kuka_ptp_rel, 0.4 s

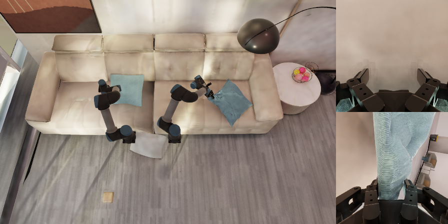R joints -218 -55 94 -107 -151 13, 425 -682 549, -67 -58 -46, -22 -43 87, 38. L joints -164 -59 104 -140 -94 -74, 559 531 437, 9 -5 -99, 100 0 9, 85. Camera -914 -184 2895, 44 0 -90, 0 -100 0

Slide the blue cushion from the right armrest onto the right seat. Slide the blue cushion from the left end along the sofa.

R: PTP_REL {A1 5.92, A2 -1.79, A3 1.91, A4 10.63, A5 2.11, A6 11.94}
R: GRIP(0.0)
L: PTP_REL {A1 3.63, A2 -1.22, A3 -1.95, A4 1.92, A5 -5.19, A6 9.90}
